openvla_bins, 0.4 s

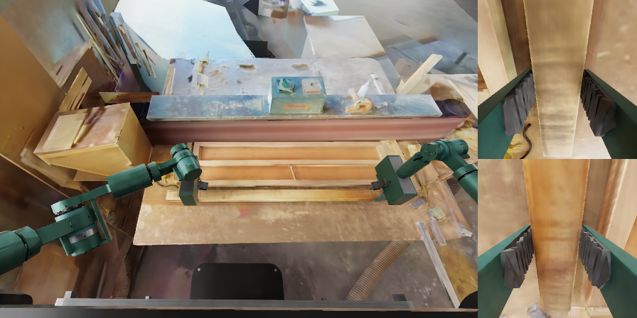R 537 137 889, 0 53 85, -1 -85 53, 41. L -167 138 884, -1 53 85, 0 85 -53, 41. Base. Camera 852, 1 -53 -85

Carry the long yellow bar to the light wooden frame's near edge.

128 124 130 128 128 127 0 128 124 130 128 128 128 0 128 128 128
